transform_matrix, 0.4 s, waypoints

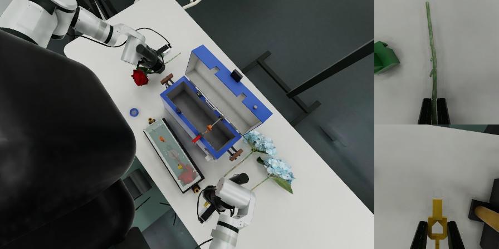R 199 -317 52, -34 -7 -94, -20 98 0, 24. L 371 371 58, 37 2 -93, 4 -100 -1, 5. Camera 202 -124 894, 12 18 -98, 82 -58 0
right matrix: -0.920 -0.199 -0.337 0.199 -0.186 0.980 -0.070 -0.317 0.344 -0.002 -0.939 0.052; gripper: 0.024
left matrix: 0.929 0.043 0.367 0.371 0.038 -0.999 0.021 0.371 0.367 -0.005 -0.930 0.058; gripper: 0.005

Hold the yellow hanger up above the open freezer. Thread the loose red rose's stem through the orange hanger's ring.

right matrix: -0.921 -0.201 -0.334 0.200 -0.188 0.980 -0.071 -0.317 0.341 -0.003 -0.940 0.052; gripper: 0.000
left matrix: 0.928 0.045 0.369 0.374 0.041 -0.999 0.018 0.368 0.369 -0.002 -0.929 0.064; gripper: 0.000
